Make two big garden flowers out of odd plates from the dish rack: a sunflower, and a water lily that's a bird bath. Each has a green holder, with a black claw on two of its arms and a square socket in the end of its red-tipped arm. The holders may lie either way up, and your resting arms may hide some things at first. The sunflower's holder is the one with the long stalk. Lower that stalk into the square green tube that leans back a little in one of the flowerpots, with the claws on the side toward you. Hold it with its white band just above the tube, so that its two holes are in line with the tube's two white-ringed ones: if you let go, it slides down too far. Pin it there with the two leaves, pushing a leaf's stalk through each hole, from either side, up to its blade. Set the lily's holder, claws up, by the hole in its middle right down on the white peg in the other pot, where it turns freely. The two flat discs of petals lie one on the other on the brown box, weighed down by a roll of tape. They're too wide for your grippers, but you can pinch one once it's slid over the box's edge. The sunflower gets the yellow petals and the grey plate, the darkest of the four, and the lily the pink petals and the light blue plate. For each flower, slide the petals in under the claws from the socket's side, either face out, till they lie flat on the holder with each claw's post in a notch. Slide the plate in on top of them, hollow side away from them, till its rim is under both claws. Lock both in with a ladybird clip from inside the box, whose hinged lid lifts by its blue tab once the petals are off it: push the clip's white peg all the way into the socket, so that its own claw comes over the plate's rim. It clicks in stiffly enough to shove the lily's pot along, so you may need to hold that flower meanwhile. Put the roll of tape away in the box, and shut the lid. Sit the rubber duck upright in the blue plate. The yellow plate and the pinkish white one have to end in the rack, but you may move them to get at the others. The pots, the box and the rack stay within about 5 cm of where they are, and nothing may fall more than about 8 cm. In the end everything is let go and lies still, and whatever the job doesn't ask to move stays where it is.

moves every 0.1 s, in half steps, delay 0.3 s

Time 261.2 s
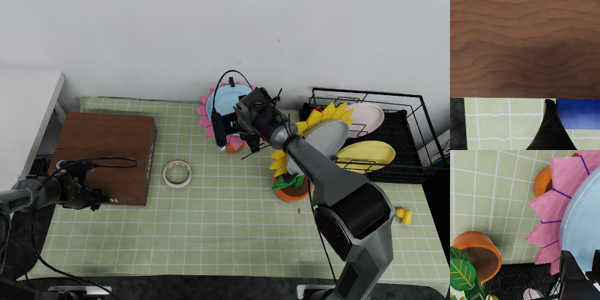C561 R527667356509593536476467592018 L422703315500598519600500498040

L501404527515500500500
L500404537515500500500
L502406546516500500500
L501408556518500501500
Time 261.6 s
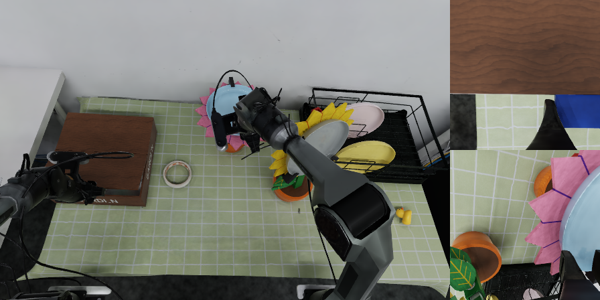C561 R527667356509593535476467592018 L422690317501597523600500499040

L501410565520500501500
L502414577520500501500
L502418585523498500500
L502428594523498500500
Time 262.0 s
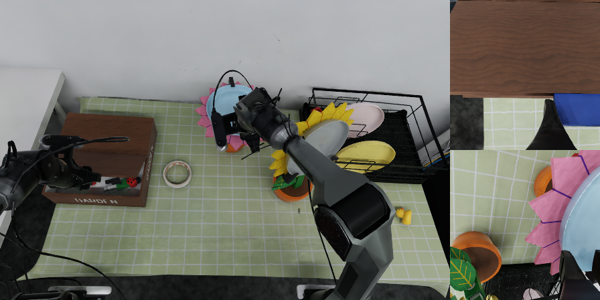C561 R527667356509593535476467592018 L422679324501597526600500498040

L502436600525498500500
L502446608527498501500
L503454611527498501500
L503466613525498500500
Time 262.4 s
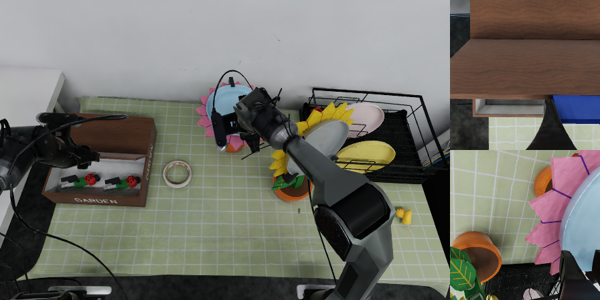C561 R527667356509593535476467592018 L422671335501595531600500498040

L503474613525498499500
L503484604525498499500
L501492596523498500500
L501494573518498501500
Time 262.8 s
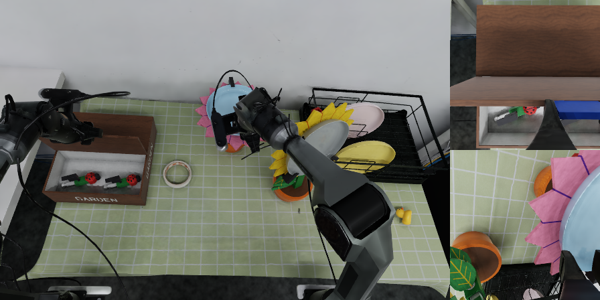C561 R527667356509593535476467592018 L423667350500593538600500498040

L500494554515498500500
L501494533511498499500
L502492523511498499500
L501492519510498501500
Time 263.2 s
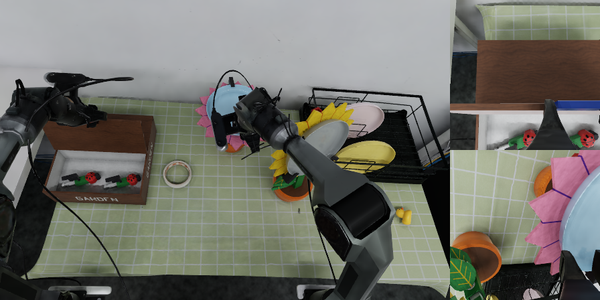C561 R527667356509593535476467592018 L423667361501590543600500498040

L501490519510500501500
L502490517508498500500
L502490517508498500500
L502490517508498500500
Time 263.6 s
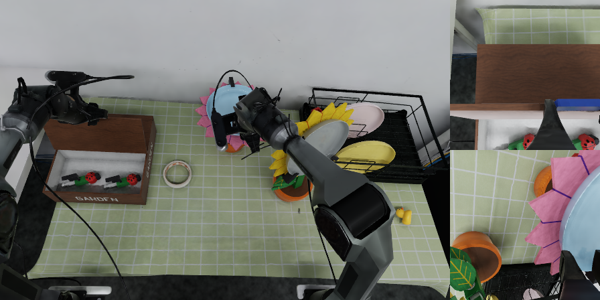C561 R527667356509593535476467592018 L423667362501590544600500498040

L503490513508498500500
L501490511506500500500
L500490506
L501490504
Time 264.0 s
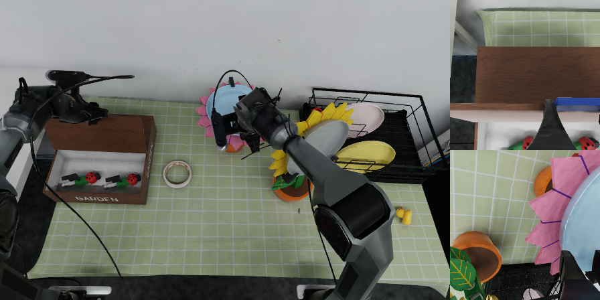C561 R527667356509593535476467592018 L423668363500589545600500499040

L501492504
L501492502
L499492502
L499492502
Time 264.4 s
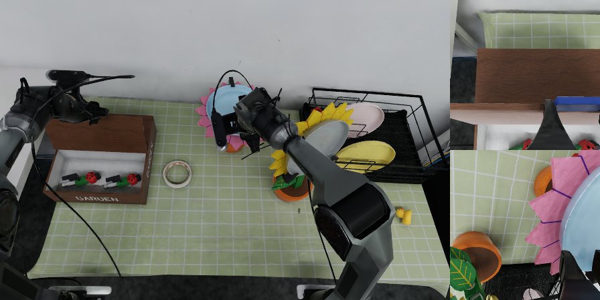C561 R527667356509593535476467592018 L423668364500589546600500499040

L499492502
L499492502
L499494502
L499494502
L499494502
L500494500
L500494500
L502498501500500500514
L502500501500500500506
L502506494496500501509
L502528478485500500506
L498510448477488492505
L492484423475478487500
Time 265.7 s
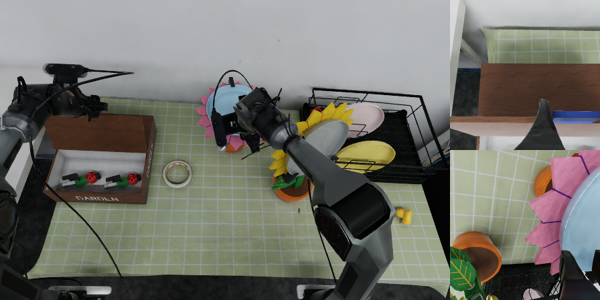C561 R527667356509593535476467592018 L422663368500584554600501499050

L485496417468464479500
L479522424466454474500
L474550429461444469494
L470562428457436466494
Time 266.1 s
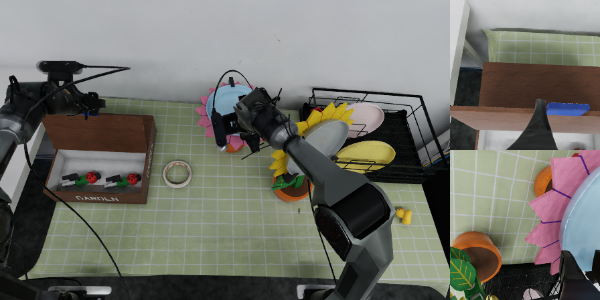C561 R527667356509593535476467592018 L422656363500585553600495507055

L470566426456428463494
L471568424457424461500
L473576424454420463495
L473582422454418463500
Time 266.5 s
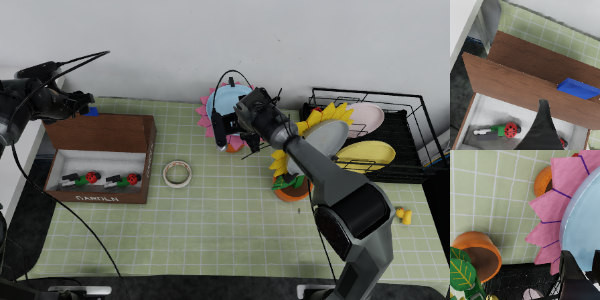C561 R527667356509593535476467592018 L417658357499589545590481539048

L474592420454418465495
L474596420454418465500
L477604417451418466500
L477608415451418468500
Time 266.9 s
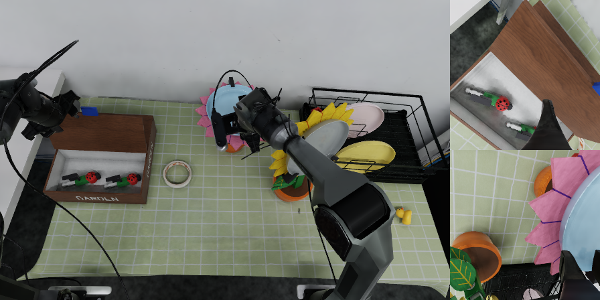C561 R527667356509593535476467592018 L411663352500593536560471575042

L480610412451416468494
L483608408450416470494
L490602408452422472494
L493594409455426475500
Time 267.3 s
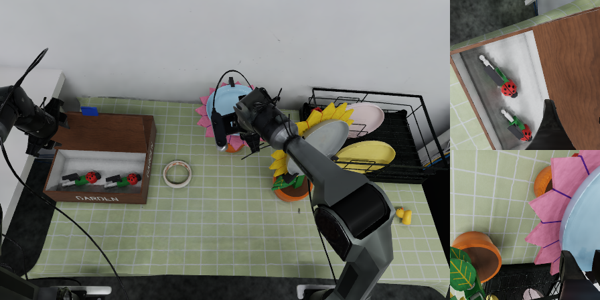C561 R527667356509593535476467592018 L405674347501597525517475595038

L501576419460446479500
L506560431465462482500
L511544443471480486500
L517538446472490488500
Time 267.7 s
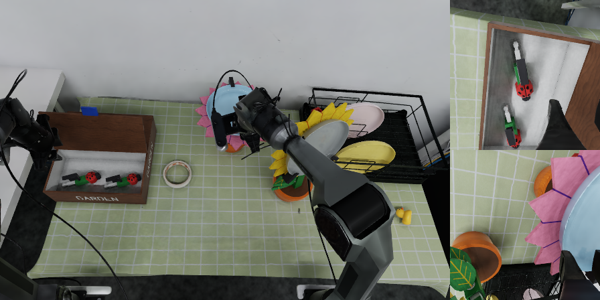C561 R527667356509593535476467592018 L401684340504599515475487596032

L518534449473494491500
L518534449473496491500
L516534448473496491500
L516534448473498491500
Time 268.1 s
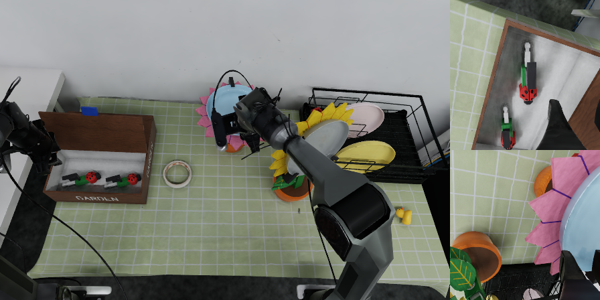C561 R527667356509593535476467592018 L400686339505599514468488594032

L514526454477498492500
L511516466483500493500
L508506479490500497500
L503502490
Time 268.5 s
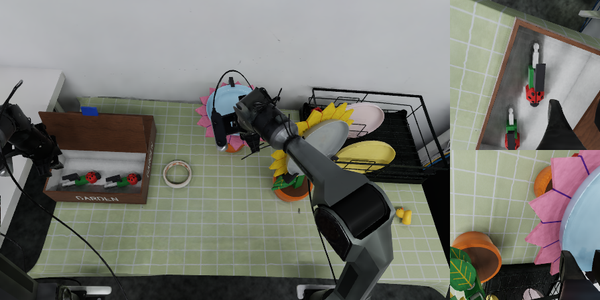C561 R527667356509593535476467592018 L401689336507599508467495594032

L501500496
hold
hold
hold
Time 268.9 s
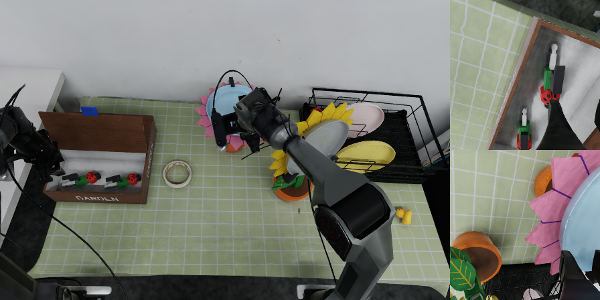C561 R527667356509593535476467592018 L402690333509600503466500594032

L504536501
L508574502
L509594505
L507592512
L506562516
L504538518506500500500
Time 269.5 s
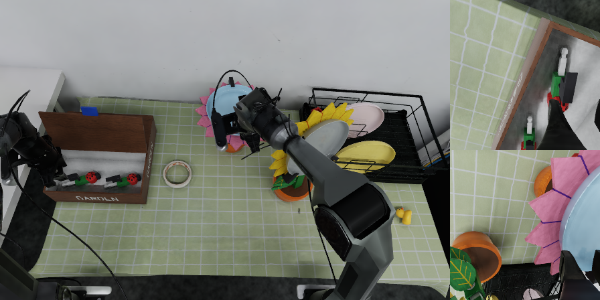C561 R527667356509593535476467592018 L403699331509600500466503594032

L504516516506500500500
L503506511
L503502511
L504502509
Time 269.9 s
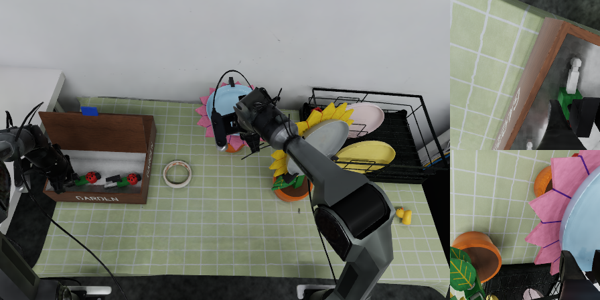C561 R527667356509593535476467592018 L403707332509600501465502594032

L503502511
L503500511
L502500507
L501500504
hold
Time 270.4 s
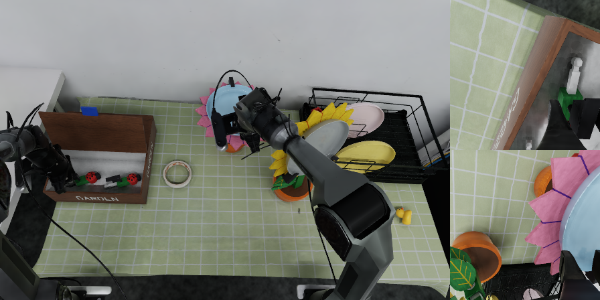C561 R527667356509593535476467592018 L403707333509600502465501594032

hold
L500500500500500500467
L500500500500500500467
L500500500500500500483
